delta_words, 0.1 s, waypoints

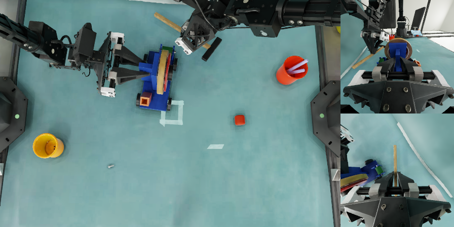R 53 718 372, -42 88 24, 59 6 81, 10. L -55 695 256, 99 11 -13, -13 0 -99, 12. Camera 782, 1 98 21, 100 -1 0

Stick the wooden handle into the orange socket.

R left 23 up 67 near 29 tipnear 7 cw 6 tipleft 2 close 10 L near 1 tipaway 0 close 12
